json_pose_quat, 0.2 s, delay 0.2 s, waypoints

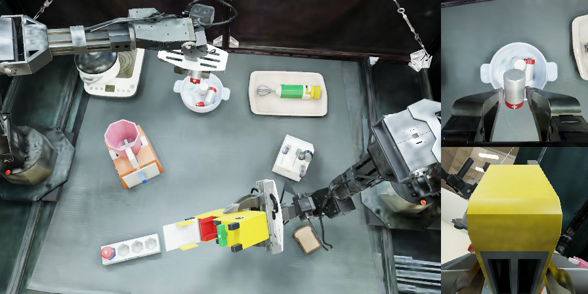R -153 -44 168, -33 91 25, 88 21 42, 48. L 217 63 155, 32 -2 -95, -13 -99 -2, 26. Camera -305 -25 877, 41 1 -91, 7 -100 2
{"right": {"position": [-0.153, -0.044, 0.168], "rotation": [0.532, -0.232, -0.568, -0.584], "gripper": 0.048}, "left": {"position": [0.217, 0.063, 0.155], "rotation": [0.001, 0.984, -0.066, 0.164], "gripper": 0.026}}

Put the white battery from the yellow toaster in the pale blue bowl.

{"right": {"position": [-0.153, -0.044, 0.169], "rotation": [0.535, -0.231, -0.567, -0.582], "gripper": 0.004}, "left": {"position": [0.235, 0.068, 0.117], "rotation": [0.004, 0.991, 0.000, 0.136], "gripper": 0.000}}
